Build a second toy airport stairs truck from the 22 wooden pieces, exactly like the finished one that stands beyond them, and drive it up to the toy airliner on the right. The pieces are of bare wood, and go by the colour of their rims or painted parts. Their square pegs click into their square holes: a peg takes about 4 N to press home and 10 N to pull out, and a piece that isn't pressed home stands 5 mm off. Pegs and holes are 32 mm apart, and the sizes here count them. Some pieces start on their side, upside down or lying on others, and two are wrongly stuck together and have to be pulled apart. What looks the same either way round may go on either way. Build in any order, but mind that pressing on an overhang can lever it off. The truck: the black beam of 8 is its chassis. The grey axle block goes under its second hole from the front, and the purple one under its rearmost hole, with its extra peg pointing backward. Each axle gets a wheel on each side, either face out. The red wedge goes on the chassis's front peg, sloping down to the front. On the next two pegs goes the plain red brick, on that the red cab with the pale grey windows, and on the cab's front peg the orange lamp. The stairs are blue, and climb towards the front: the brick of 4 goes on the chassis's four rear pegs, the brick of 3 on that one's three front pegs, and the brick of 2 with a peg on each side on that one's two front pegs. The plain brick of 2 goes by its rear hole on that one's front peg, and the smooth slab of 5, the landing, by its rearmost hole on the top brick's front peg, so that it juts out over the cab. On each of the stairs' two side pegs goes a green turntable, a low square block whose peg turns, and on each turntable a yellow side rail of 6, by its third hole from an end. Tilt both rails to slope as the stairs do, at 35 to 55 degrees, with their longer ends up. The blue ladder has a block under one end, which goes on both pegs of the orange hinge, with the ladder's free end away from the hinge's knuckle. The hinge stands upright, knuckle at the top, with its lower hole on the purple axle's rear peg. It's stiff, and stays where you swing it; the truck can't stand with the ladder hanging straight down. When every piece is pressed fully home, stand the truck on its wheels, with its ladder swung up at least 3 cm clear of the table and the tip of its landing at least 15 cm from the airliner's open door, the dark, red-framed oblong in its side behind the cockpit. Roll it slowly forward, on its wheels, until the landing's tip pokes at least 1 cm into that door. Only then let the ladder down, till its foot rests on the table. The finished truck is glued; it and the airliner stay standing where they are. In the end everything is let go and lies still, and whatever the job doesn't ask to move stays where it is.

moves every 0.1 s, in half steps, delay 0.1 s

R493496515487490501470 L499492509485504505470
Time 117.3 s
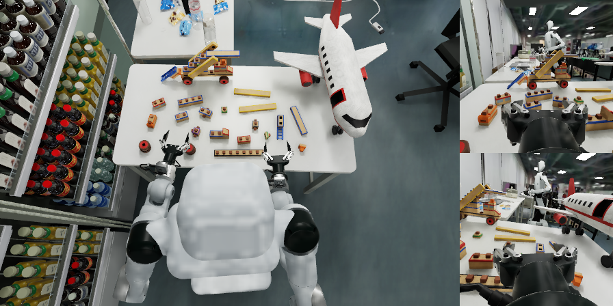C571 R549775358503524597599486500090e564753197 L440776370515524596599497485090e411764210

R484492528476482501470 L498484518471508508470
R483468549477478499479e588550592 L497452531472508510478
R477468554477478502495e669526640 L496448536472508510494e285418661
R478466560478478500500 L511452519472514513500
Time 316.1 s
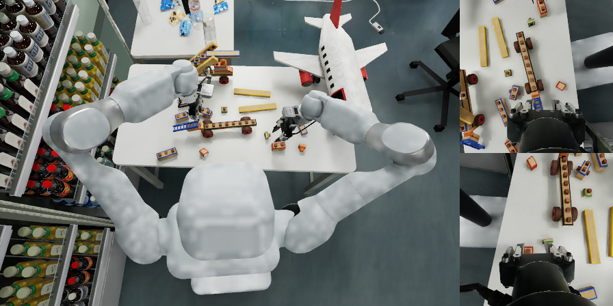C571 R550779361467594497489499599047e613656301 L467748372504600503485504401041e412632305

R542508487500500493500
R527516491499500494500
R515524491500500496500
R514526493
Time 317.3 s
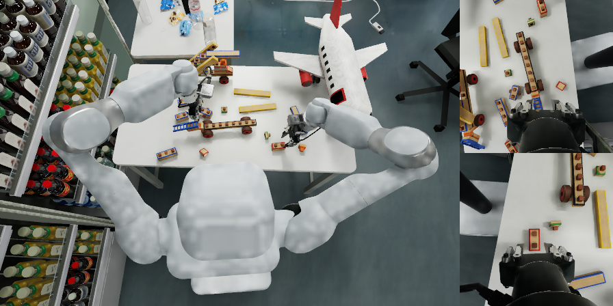C571 R559787358474596497488500599047e614658300 L467748372504600503485504401041e412632305

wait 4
R496520500
R490538501
R489528498499498497500
R491522499
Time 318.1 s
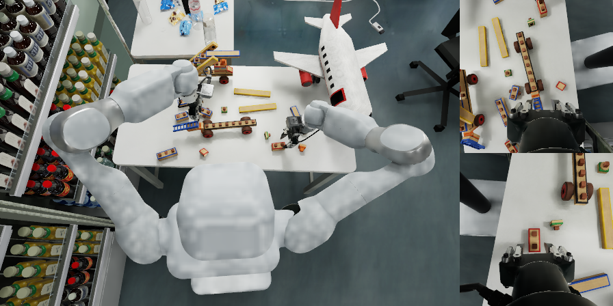C571 R558793358474597497489500599047e614660303 L467748372504600503485504401041e412632305

R490524501
R493528496
R494520498e502516508
R494516501e503514507
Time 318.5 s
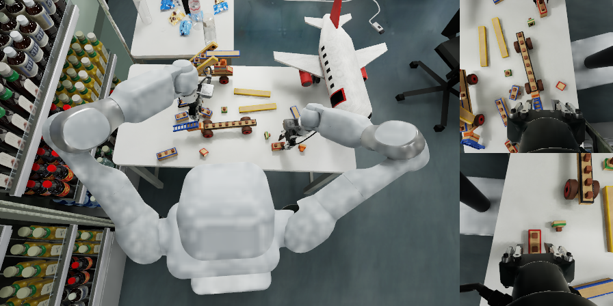C571 R557797358475597497488500599047e612662306 L467748372504600503485504401041e412632305

R494514501
R497514501
R496514500
R496512500
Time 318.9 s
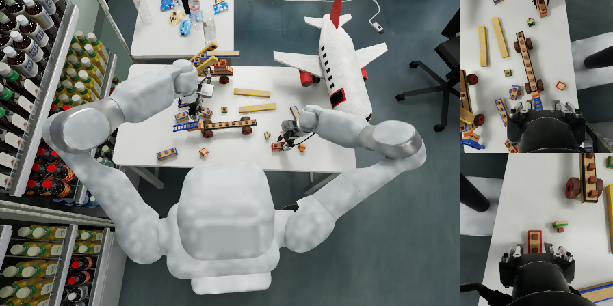C571 R556800358475597497488500599047e612664308 L467748372504600503485504401041e412632305

R497506501500500500460
R499502502500500500460
R499500502502500501464
R497500501500500500470
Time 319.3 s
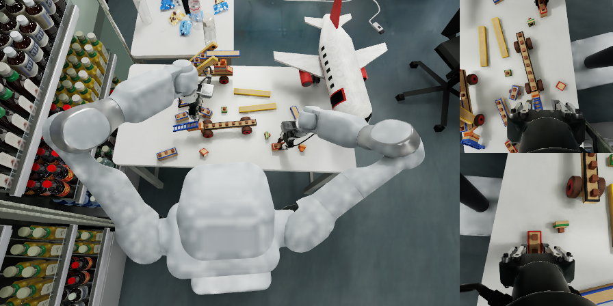C571 R556801358475597497488500599031e612664308 L467748372504600503485504401041e412632305

R498500499500500500470
R498500499500500500470
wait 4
R498476499
R498452499
R468434524
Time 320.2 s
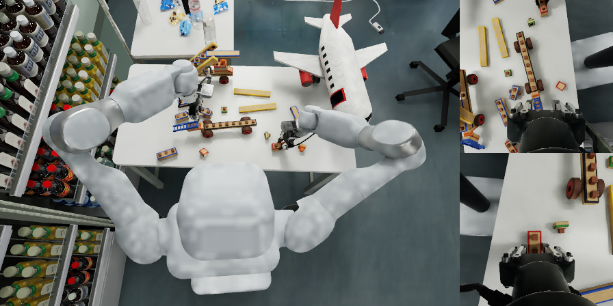C571 R556798358475597497488500599031e612663308 L467748372504600503485504401041e412632305

R438432541
R430442550502500501490
R439460547e471494531
R445472541e472500532
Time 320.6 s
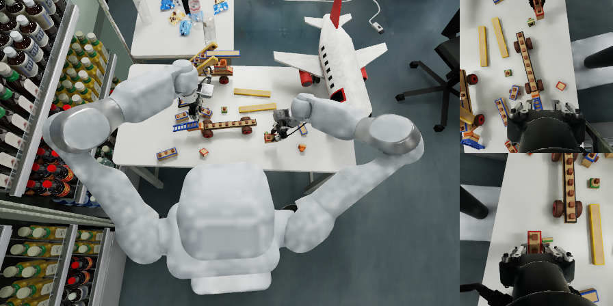C571 R543786366474597497489500599031e607658311 L467748372504600503485504401041e412632305

R461480527
R460480529
R452480534
R440472542501500498490
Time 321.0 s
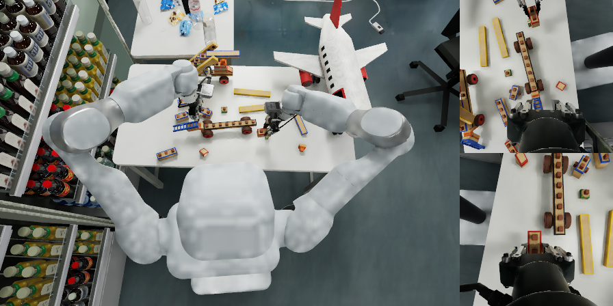C571 R534782371474597497489500599031e601658316 L467748372504600503485504401041e412632305

R462482530
R459484531e476504523
R455486533
R446480536
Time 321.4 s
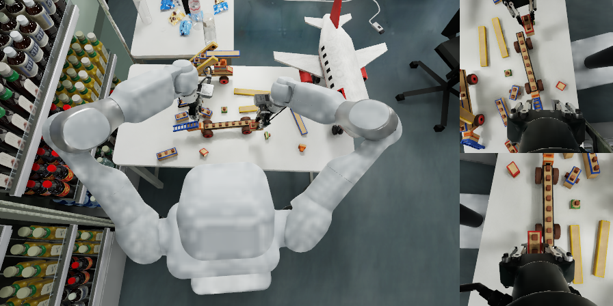C571 R524779377475597497489500599031e595657322 L467748372504600503485504401041e412632305

R457484530502502501490
R476492518
R484506514
R484514514
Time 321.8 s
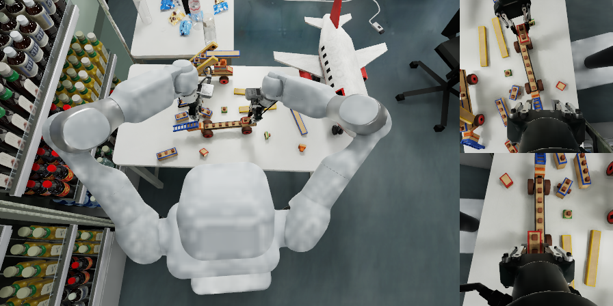C571 R519777381474597498490499600031e590658326 L467748372504600503485504401041e412632305

R482514513
R486512510
R489510510e478498512
R489508510e476496511
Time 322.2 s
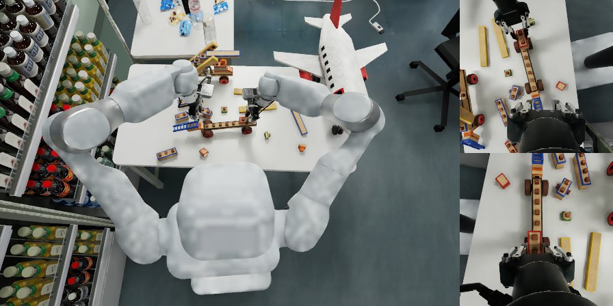C571 R515780383474597498490500600031e587659328 L467748372504600503485504401041e412632305

R494508510
R491506511
R491508506
R494502506
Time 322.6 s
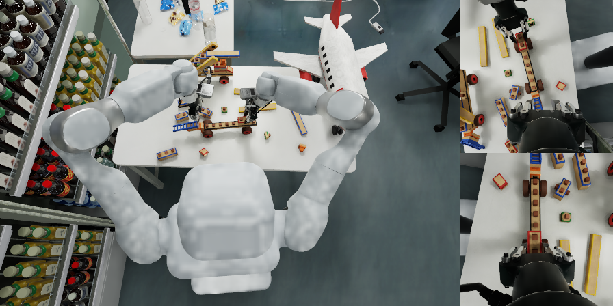C571 R514782384475597498490500600031e584659330 L467748372504600503485504401041e412632305

R498500503
R498498503
R498498503
hold
hold
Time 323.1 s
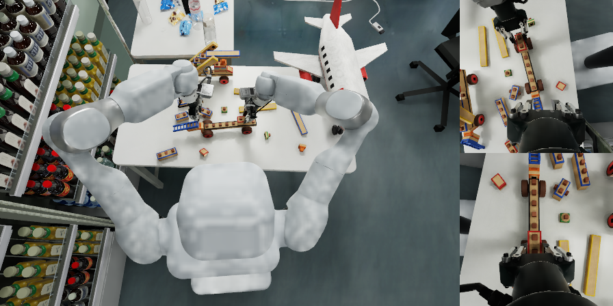C571 R514782385474597498490499600031e584660330 L467748372504600503485504401041e412632305

hold
R498502499
R498506499
R498508499
R500510500
R499510502
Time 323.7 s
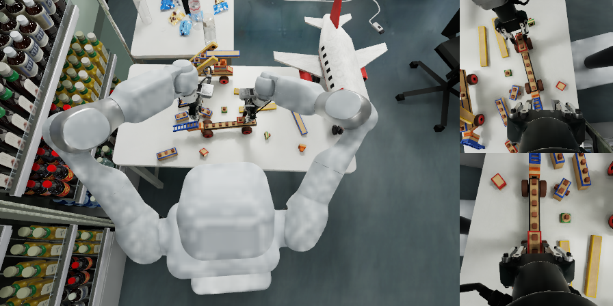C571 R513783385474597498490500600031e583660331 L467748372504600503485504401041e412632305

R501510503
R502508501
R501504498
hold
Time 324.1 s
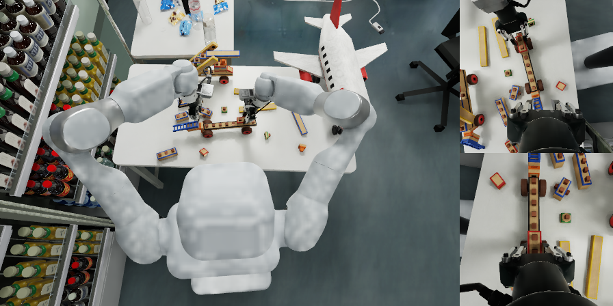C571 R513784385474597498490499600031e583661331 L467748372504600503485504401041e412632305

hold
R502508497
R503514495498500499490
R505520492
R505522492497500498490
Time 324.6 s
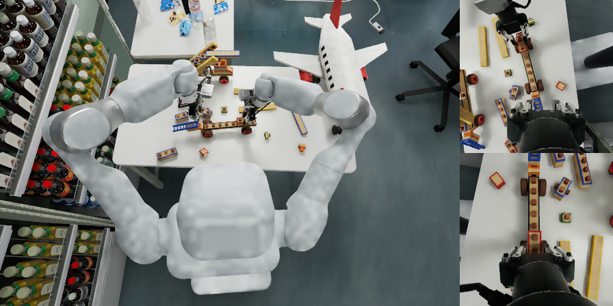C571 R513786385474597498490499600031e583662331 L467748372504600503485504401041e412632305

R508520491
R507514493
R507512493
R507512493
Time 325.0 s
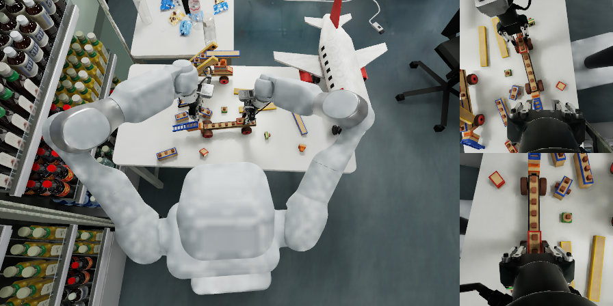C571 R513786385474597497490500600031e583662332 L467748372504600503485504401041e412632305

R507512493
R505502496
R502492501501500498490
R502492501
R502494501
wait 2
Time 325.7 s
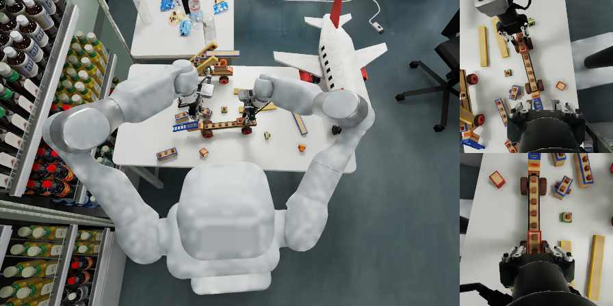C571 R513786385475597498490500600031e582662332 L467748372504600503485504401041e412632305

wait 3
R500502500
R500504500
R500504500500500500514
R501504498500500500511
R501502498500500500510
hold
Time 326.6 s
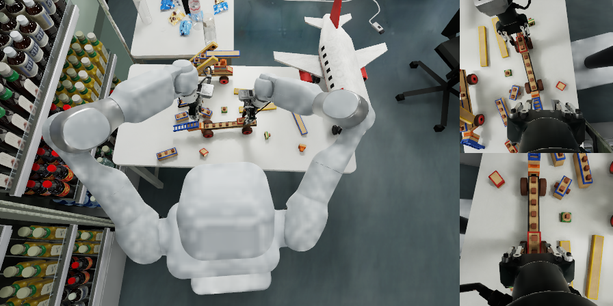C571 R513786385475597498490499600041e583661332 L467748372504600503485504401041e412632305

hold
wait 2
R503490499
R507476500
R512452503
